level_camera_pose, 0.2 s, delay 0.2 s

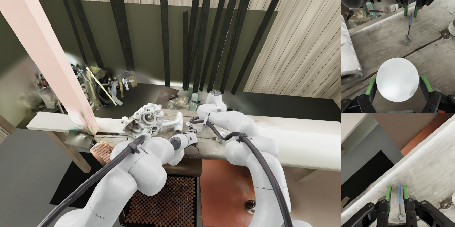R 302 1065 815, 0 100 1, 72 1 -69, 26. L 153 1038 661, 34 76 56, 85 0 -52, 85. Camera 1086, 1 75 66, 100 -2 0
R575766454500600501572501431026 L538760415534576556585500448085

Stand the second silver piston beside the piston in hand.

R578746448501600503577501436040 L522748402533576556586500449084
